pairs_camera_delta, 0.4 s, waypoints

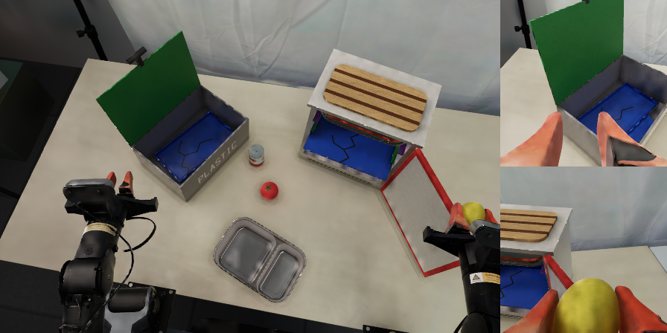R 389 84 630, 27 -68 68, 96 24 -14, 41. L -259 25 714, -3 -67 75, 100 -2 2, 25. Camera 970, 0 -43 -90

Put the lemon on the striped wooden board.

R: position x=+6 y=+17 z=-3 rotation rx=+1.7 ry=+1.4 rz=+2.1 grip=-5 | L: position x=+0 y=+0 z=+0 grip=+1
